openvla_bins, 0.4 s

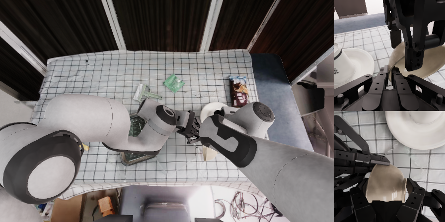R 196 133 791, -22 40 89, 97 11 20, 66. L 172 115 827, 83 41 39, -28 90 -35, 6. Camera 885, -1 -40 -92

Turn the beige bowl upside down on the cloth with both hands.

112 130 137 126 169 114 198 120 130 137 126 168 113 1
